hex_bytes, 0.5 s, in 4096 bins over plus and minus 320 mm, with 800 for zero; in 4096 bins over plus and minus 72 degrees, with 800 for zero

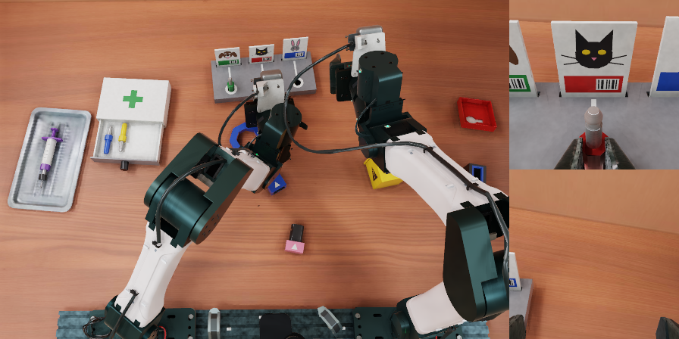R 191 727 467, 1 44 90, 99 -13 5, 71. L 15 845 476, -10 25 96, 99 -1 11, 14. Camera 897, -1 95 32, 100 1 0

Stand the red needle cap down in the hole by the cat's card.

8008008008008008003EE7FF8007FF800800800EC6
